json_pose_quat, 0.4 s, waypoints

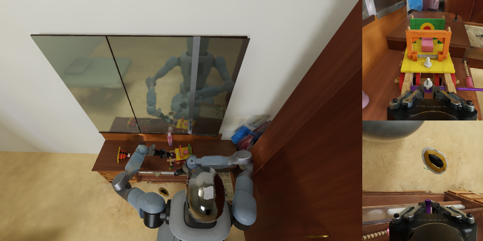R 347 144 65, 0 49 -87, -14 86 49, 12. L 536 194 75, 15 -83 -54, -98 -18 0, 16. Camera -124 76 1340, 66 2 -75, 3 -100 0
{"right": {"position": [0.347, 0.144, 0.065], "rotation": [0.018, -0.068, 0.965, 0.253], "gripper": 0.012}, "left": {"position": [0.536, 0.194, 0.075], "rotation": [0.308, 0.675, -0.562, 0.366], "gripper": 0.016}}

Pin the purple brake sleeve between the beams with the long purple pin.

{"right": {"position": [0.353, 0.132, 0.066], "rotation": [0.006, -0.080, 0.964, 0.254], "gripper": 0.000}, "left": {"position": [0.538, 0.182, 0.074], "rotation": [0.305, 0.680, -0.556, 0.369], "gripper": 0.000}}
